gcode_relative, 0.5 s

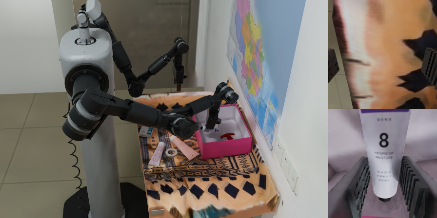R 566 15 87, -13 20 -97, -28 -95 -16, 27. L 477 436 101, -1 0 -100, 2 -100 0, 80. Camera 125 -1554 1310, 11 82 -56, 99 -13 0

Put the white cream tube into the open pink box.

T1 G91 G1 X-1.0 Y-0.8 Z-45.2 A0.1 B0.0 C-0.1 S23.8
